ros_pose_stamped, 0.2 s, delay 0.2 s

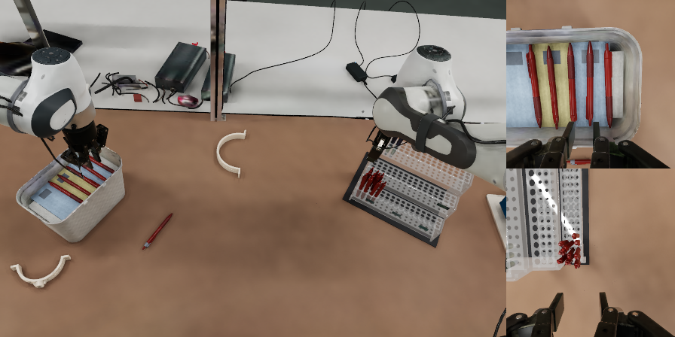R 629 -439 265, 0 1 -100, -85 52 0, 44. L 615 329 210, 0 1 -100, 82 -57 -1, 24. Camera -10 -6 1097, 57 -9 -82, -3 -100 9
right_pose: {position: {x: 0.6290, y: -0.4391, z: 0.2646}, orientation: {x: -0.490, y: 0.872, z: 0.003, w: 0.001}}
right_gripper: {position: 0.0435}
left_pose: {position: {x: 0.6149, y: 0.3291, z: 0.2104}, orientation: {x: -0.885, y: -0.465, z: 0.001, w: 0.003}}
left_gripper: {position: 0.0239}

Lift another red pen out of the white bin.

right_pose: {position: {x: 0.6290, y: -0.4390, z: 0.2646}, orientation: {x: -0.490, y: 0.872, z: 0.003, w: 0.001}}
left_pose: {position: {x: 0.6392, y: 0.3580, z: 0.1687}, orientation: {x: -0.885, y: -0.466, z: -0.002, w: 0.002}}
left_gripper: {position: 0.0234}
